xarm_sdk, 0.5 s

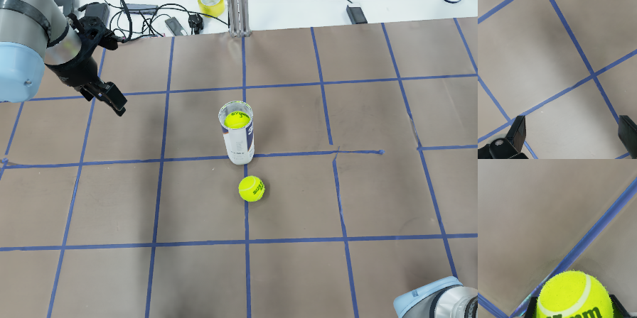R 238 -700 34, 0 0 -100, -68 73 0, 66. L 587 299 233, 0 -1 -100, -49 -87 0, 87. Camera 187 -29 799, 41 5 -91, -2 -100 -6
right.set_servo_cartesian([238.2, -699.9, 33.6, -179.9, -0.1, -137.2])
right.set_gripper_position(637)
left.set_servo_cartesian([587.0, 298.7, 232.7, 179.8, -0.3, -29.6])
left.set_gripper_position(846)

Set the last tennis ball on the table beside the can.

right.set_servo_cartesian([239.0, -699.9, 54.9, -179.8, -0.2, -137.2])
right.set_gripper_position(250)
left.set_servo_cartesian([586.8, 298.4, 232.9, 179.8, -0.2, -29.6])
left.set_gripper_position(850)
